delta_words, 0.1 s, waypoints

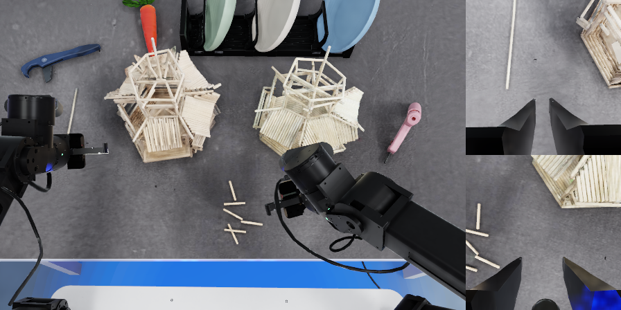R 138 719 241, -12 89 44, 96 0 28, 36. L -290 721 312, -3 89 45, 100 0 6, 12. Camera 848, 2 92 39, 100 -2 0

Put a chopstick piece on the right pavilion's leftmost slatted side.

R left 75 down 42 away 13 tipnear 8 cw 1 tipright 3 close 14 L left 56 down 36 away 34 tipaway 3 cw 4 open 10
